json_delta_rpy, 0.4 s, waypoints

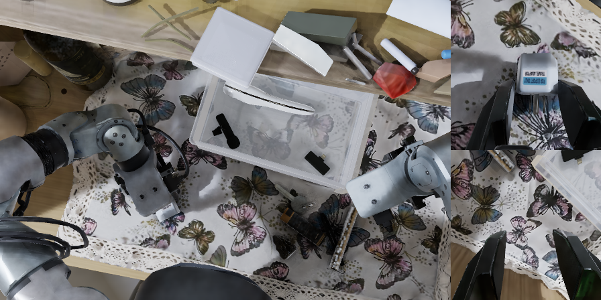R 265 -205 131, -1 0 -100, 81 58 -1, 37. L 163 118 28, -48 -42 -77, -66 75 0, 36. Camera 148 12 832, 15 3 -99, 22 -98 0

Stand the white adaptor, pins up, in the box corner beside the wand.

{"right": {"position": {"x": 0.7, "y": 0.6, "z": 0.4}, "rotation": {"roll": 0.2, "pitch": 0.0, "yaw": -0.1}, "grip": 0.47}, "left": {"position": {"x": -1.9, "y": 1.1, "z": -1.1}, "rotation": {"roll": 0.1, "pitch": 0.8, "yaw": -0.4}, "grip": 0.00}}
